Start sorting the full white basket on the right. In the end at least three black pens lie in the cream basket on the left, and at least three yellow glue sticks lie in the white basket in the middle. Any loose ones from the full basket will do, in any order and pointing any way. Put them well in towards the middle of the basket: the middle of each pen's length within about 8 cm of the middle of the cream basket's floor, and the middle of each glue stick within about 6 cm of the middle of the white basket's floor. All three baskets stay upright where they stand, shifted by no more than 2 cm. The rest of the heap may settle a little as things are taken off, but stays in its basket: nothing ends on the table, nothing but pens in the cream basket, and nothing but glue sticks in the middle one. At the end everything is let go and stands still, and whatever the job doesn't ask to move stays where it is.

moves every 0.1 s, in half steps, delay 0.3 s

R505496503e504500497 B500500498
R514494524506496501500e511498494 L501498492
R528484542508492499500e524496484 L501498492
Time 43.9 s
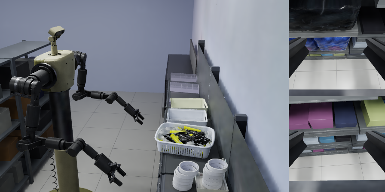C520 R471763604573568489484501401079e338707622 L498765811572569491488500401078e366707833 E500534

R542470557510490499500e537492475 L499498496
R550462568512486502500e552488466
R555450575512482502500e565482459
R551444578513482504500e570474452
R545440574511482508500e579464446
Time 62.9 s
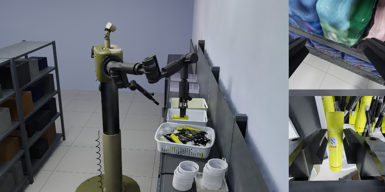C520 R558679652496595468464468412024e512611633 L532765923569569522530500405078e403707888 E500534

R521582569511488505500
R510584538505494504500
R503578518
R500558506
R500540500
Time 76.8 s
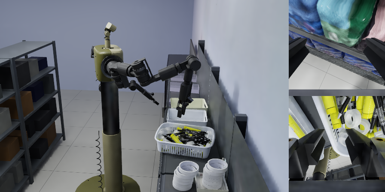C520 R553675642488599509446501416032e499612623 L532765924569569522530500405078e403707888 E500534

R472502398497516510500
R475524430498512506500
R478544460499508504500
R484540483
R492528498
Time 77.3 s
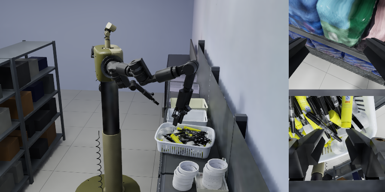C520 R544674612481598509434494425032e497611623 L532765923569569522530500405078e403707888 E500534

R496514499
hold
hold
hold
R498508501
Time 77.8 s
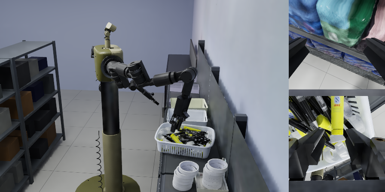C520 R542681608480598509433493426032e494614621 L532765923569569522530500405078e403707889 E500534

R494514500
R494516500
R494516500
R494516500
R494516500
R496516501
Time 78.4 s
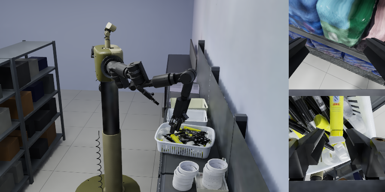C520 R540684608480598509433493426032e493615620 L532765923569569522530500405078e403707889 E500534

R496514501
R496512501
R498512499
R498512499
R498510501
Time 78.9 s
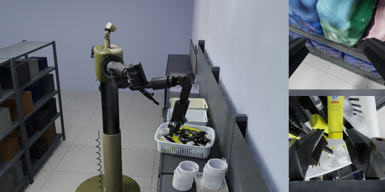C520 R539688609480598509433493426032e491616618 L532765923569569522530500405078e403707889 E500534

R499506502500502500485
R500502500500502500485
R500500500500500500490
R500500500500500500494
R500500500500500500494
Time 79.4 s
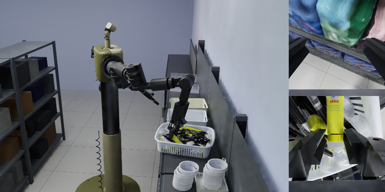C520 R539690609480598509432493427025e490617618 L532765923569569522530500405078e403707889 E500534

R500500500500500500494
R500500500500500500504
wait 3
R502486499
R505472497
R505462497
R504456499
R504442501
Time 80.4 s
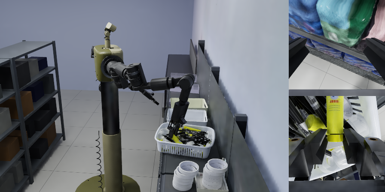C520 R538689608480597509432493427024e490616618 L532765923569569522530500405078e403707889 E500534

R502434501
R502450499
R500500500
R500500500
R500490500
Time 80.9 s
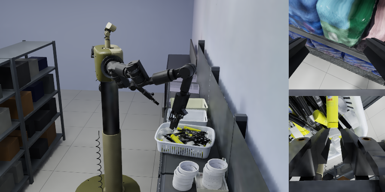C520 R539675608479597509432492427015e494612620 L532765923569569522530500405078e403707889 E500534

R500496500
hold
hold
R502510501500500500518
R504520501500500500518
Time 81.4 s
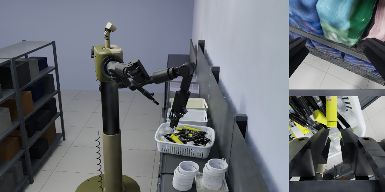C520 R539674607479597509432492427015e494612621 L532765923569569522530500405078e403707889 E500534

R506528500500498500512
R506532500
R504524501
R502518501
R502508501
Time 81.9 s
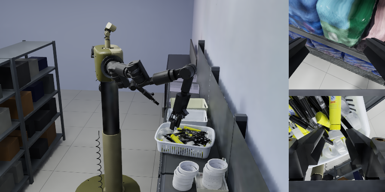C520 R541678608480598509433493426032e494613621 L532765923569569522530500405078e403707889 E500534

hold
hold
hold
R498508499
R496516499
